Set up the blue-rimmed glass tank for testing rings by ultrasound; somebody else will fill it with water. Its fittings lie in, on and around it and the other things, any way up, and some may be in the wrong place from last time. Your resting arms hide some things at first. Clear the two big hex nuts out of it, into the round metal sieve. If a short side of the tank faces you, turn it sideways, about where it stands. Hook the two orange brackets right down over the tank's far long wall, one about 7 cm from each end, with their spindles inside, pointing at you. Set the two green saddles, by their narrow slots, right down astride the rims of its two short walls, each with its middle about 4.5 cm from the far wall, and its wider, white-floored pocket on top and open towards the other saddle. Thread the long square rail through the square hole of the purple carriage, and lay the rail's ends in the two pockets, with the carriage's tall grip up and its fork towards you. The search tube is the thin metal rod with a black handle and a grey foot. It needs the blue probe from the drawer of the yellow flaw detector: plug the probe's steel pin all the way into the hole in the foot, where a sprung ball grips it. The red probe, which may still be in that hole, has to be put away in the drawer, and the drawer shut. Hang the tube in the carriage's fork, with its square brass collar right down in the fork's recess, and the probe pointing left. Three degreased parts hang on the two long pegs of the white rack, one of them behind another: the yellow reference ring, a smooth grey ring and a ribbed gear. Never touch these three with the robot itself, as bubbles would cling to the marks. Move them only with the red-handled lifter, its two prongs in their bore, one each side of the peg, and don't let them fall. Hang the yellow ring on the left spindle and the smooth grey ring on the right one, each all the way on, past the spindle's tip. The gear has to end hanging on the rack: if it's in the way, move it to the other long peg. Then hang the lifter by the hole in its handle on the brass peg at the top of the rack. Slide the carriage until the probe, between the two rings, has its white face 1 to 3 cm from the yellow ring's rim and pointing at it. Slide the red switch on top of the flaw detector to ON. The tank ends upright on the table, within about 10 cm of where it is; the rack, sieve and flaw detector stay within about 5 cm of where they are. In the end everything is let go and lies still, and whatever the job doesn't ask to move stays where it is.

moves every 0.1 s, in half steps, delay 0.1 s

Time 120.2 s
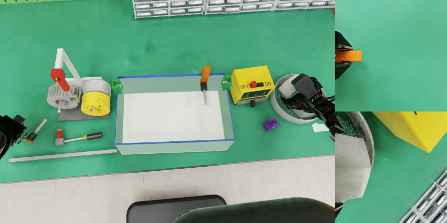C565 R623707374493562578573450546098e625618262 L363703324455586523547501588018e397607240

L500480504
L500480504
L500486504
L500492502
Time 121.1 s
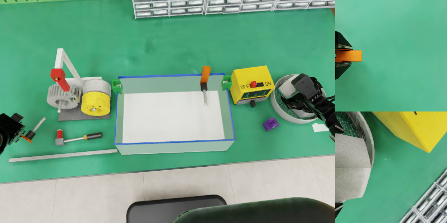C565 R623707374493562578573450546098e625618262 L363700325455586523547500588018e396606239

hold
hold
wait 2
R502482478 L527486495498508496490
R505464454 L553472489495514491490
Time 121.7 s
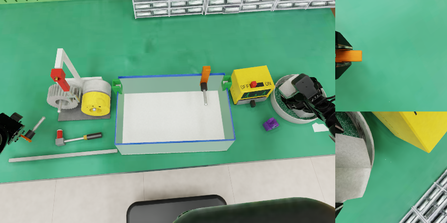C565 R623705371493561579573449546098e628615259 L366698324458587523549501587018e395604237

R509468455 L549472493497512492490
R494472459498500504460 L549472495497514492490
R476466457495498508460 L557470490495516491490
R474460455493498507460 L565464493497518492490
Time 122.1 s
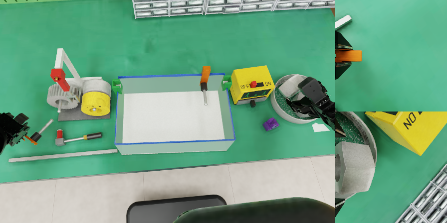C565 R621699364491563578574452547069e635608254 L376693322464590524557501582018e392601233

R488472475495500506473 L543478496499512494490
R474468483495500508486 L541480496499510494490
R456464475493500511494 L553474493497512492490
R446452476493498513500 L565468495499516490490
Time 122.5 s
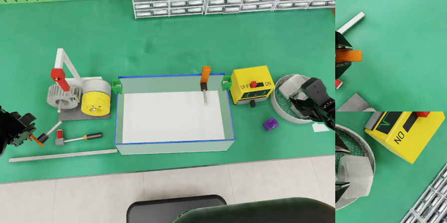C565 R615692358488566574576459549043e640602250 L386688320472593525564499577018e391598230

R467468485495498510500 L542476498501510494490
R465466484495498510500 L542478498501508494490
R454462475491500511500 L557476496501512490490
R444452476491498513500 L567470497501514488490
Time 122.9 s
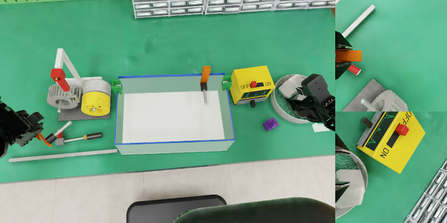C565 R607686353482569570579467552043e642597247 L396683319479594527570495572018e390596228

R465466486495498510500 L544480498501508494490
R465466484495500510500 L544480502503508494490
R454462473491500511500 L558478500503510490490
R444452474493498513500 L568472501503512488490
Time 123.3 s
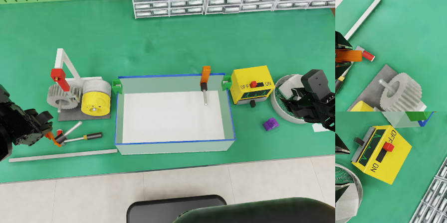C565 R598679348477572566581477554043e644593245 L407679319487595529574490567018e389594227

R467466487495498508500 L546482501503508492490
R467468485495500508500 L544482504505506492490
R454462477491500513500 L558480504505506490490
R444454474491498513500 L570476505507508489490
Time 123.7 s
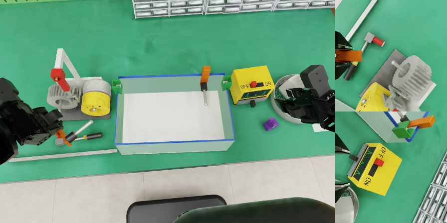C565 R589672343471574561582486555043e645590244 L418674319495595532576483563018e389594227

R463466486495498508500 L548484505505506492490
R461468486495498510500 L548484505505506492490e502512500
R450468479491500513500 L561482508507506489490e502514500
R440460478490500515500 L576482508509508487490
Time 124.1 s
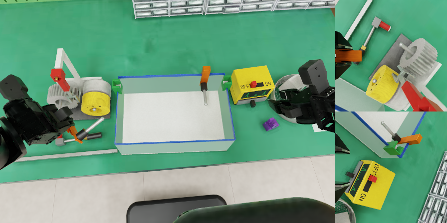C565 R580665338465575557583496556043e645588243 L428670321502593536577475559018e389594227

R459472488495498510500 L552490503505504492490
R455476489495498512500 L552488505507504493490
R442476482488498515500 L563486508511504489490
R430470481488498517500 L575484510511506487490
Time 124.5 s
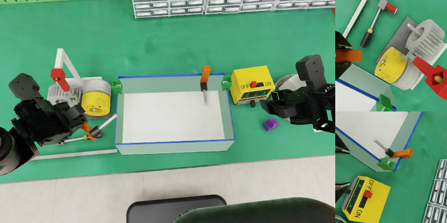C565 R571661334458575551582507557043e645588245 L439667322509590542577467555018e390596228

R451476489495498512500 L552490505507506491490
R451482489493498511500 L551490509509504493490
R437484486488498515500 L561488514513502491490
R425480486488498517500e485530529 L579486512513506487490
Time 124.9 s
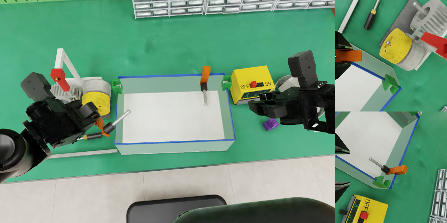C565 R559656331451574546580519556043e643590248 L451664325515586549575458551018e391598230

R450486493493498511500e488526519 L552492505509504491490
R449496491491498513500 L551494509511502493490
R437498488486500517500 L561492514515502491490
R423494488486498519500 L579492512515504487490
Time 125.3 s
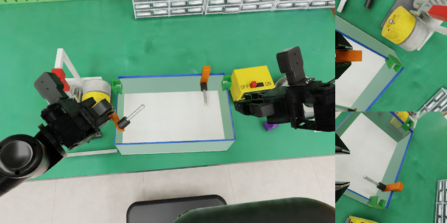C565 R547654329444572540578530555043e641594253 L462661328521580557573449545018e393602233

R448494493491498511500 L552498505509502493490
R448496495491498511500 L554500507511502493490e517538510
R434498495488500517500 L560496518519500490490e523548514
R422498492486498519500 L575496516519500488490
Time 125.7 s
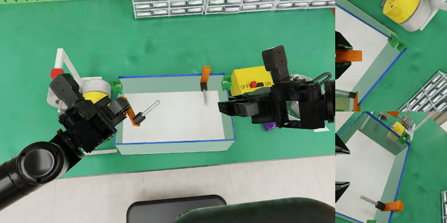C565 R535653328436569534574542553043e637599258 L472659332525571566570440538018e396608236

R448502493491498511500 L552500507511500493490
R448502495491498511500 L554500507511502491490
R440500494488500515500 L555496518517500492490
R439500492488500515500 L557502512513500491490
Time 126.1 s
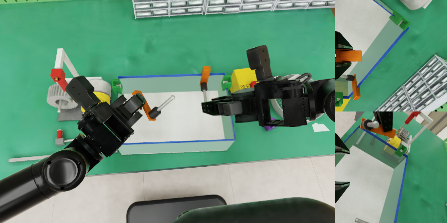C565 R524653326430565528569553550043e632604263 L483657336528561574567432531018e400615239

R452502493491498511500 L548504507511500493490
R468502495493498507500 L530502505507500495490
R472500495493500507500e483522506 L526504503504500496490
R474500497493500507500e483522504 L523502506506500497490
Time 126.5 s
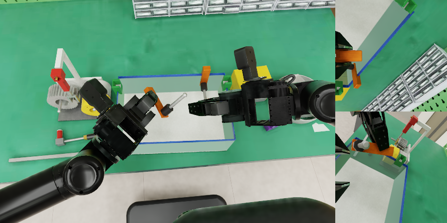C565 R517653325426562525565559548043e628608266 L489657338530555578564428527018e405620242

R474502495495500508500 L526504503504500496490
R480500498495500506500 L520502502504500496490
R482500496496500504500 L520502502
R482500498498500504500 L516502502504500498490
